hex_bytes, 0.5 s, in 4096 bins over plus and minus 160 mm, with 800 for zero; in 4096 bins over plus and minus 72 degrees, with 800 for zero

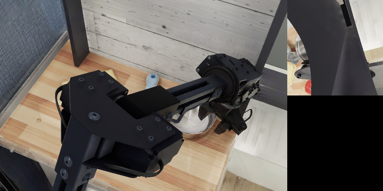R 120 568 333, -10 99 14, 69 17 -70, 31. Camera 617, 0 83 56, 100 0 0

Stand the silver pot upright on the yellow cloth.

8068118F68087EF80098C
